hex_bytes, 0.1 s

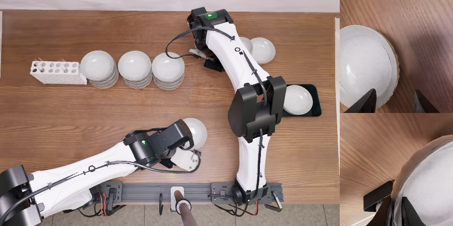R 206 653 372, 57 81 11, 38 -38 84, 10. L 36 699 83, 42 90 12, -39 29 -87, 37. Camera 785, 1 96 28, 100 -1 0

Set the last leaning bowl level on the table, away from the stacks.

7A675D7CC84082788BFFF8008008008008008009B9
